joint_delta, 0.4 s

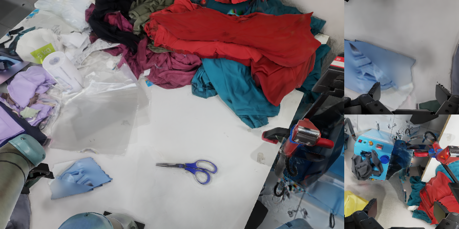R joints 44 -126 111 -95 -71 -40, 373 -338 411, 46 0 -89, 2 100 2, 88. L joints 146 -104 144 -129 -99 12, 84 560 62, 10 -10 -99, -70 70 -14, 88. Camera 76 0 756, 43 26 -86, 29 -95 -15

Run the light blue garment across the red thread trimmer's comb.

R639490553459469553500
